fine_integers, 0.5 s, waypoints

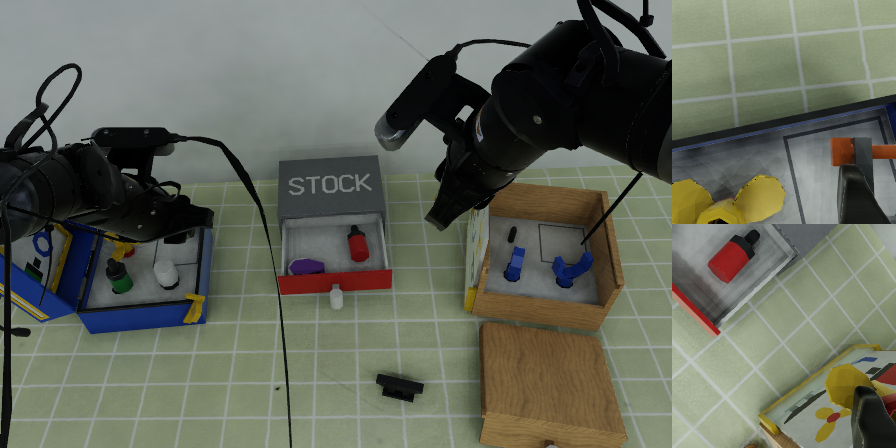R 433 -73 186, 50 7 -86, 68 -64 34, 19. L 483 252 78, 52 -11 -85, -14 -99 5, 29. Camera 24 42 581, 67 2 -74, -1 -100 -4
43265,-7305,18650,26087,12427,7564,1916,48310,25168,7827,29355,-1845,8390,2945

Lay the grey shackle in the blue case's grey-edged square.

37146,1091,12499,29241,3509,8206,1484,48057,25991,5103,29750,-2475,8035,2393
